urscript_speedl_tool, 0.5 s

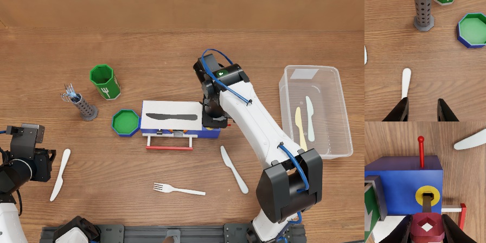R 83 725 277, -3 100 2, -4 2 -100, 26. L -355 649 156, 6 82 57, 100 0 -9, 26. Camera 861, -1 94 35, 100 1 0

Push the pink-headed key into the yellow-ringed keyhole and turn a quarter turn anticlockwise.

speedl(in_tool([0.002, 0.000, 0.027, -0.06, 0.04, 0.01]), a=5) # right
rq_move(201) # right
speedl(in_tool([0.000, 0.000, 0.000, 0.00, 0.00, 0.00]), a=5) # left
rq_move(182) # left
